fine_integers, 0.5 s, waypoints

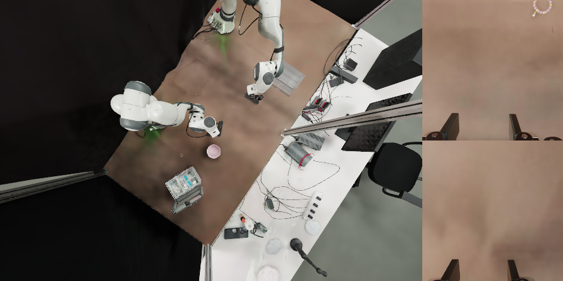R 411 -342 63, 0 0 -100, 39 -92 0, 51. L 553 77 90, -1 0 -100, -100 3 1, 54. Camera 500 -452 1294, -2 3 -100, 82 57 0
41056,-34215,6337,30761,6229,55,5068,55294,7748,9042,21807,-22518,-107,5405

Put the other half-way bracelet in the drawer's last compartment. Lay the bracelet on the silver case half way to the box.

37098,-51783,6415,30756,6262,42,4995,46944,-5875,5966,21741,-22707,-87,5346
